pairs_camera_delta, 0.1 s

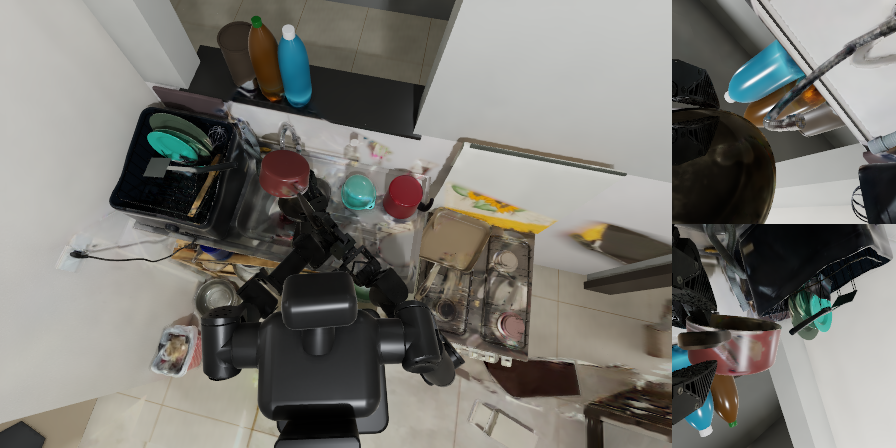R -75 -25 1079, -69 -70 16, 25 -44 -86, 49. L -123 -200 1175, -32 -92 -24, -79 40 -47, 9. Camera 1450, -1 -32 -95

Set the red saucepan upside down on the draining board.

R: position x=-2 y=-5 z=+1 rotation rx=+0.2 ry=+0.1 rz=+0.1 grip=+1 | L: position x=+0 y=+0 z=+0 grip=-9
